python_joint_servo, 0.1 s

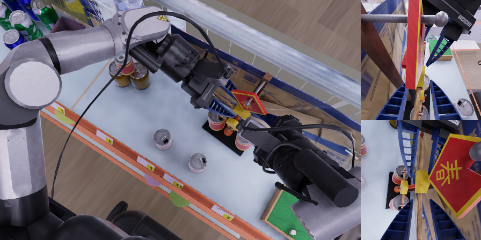R joints -86 -74 50 -116 -89 62 -116, 453 -65 228, 47 50 -73, 86 -7 50, 31. L joints 58 162 51 -75 25 -59 16, 459 4 227, -1 -90 -45, -100 1 0, 37. Camera 201 4 843, 25 15 -96, 52 -85 0
right.servo_j([-1.494, -1.298, 0.873, -2.021, -1.556, 1.087, -2.032])
right.gripper.move(0.031)
left.servo_j([1.017, 2.825, 0.896, -1.303, 0.440, -1.027, 0.283])
left.gripper.move(0.037)

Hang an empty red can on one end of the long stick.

right.gripper.move(0.035)
left.gripper.move(0.040)
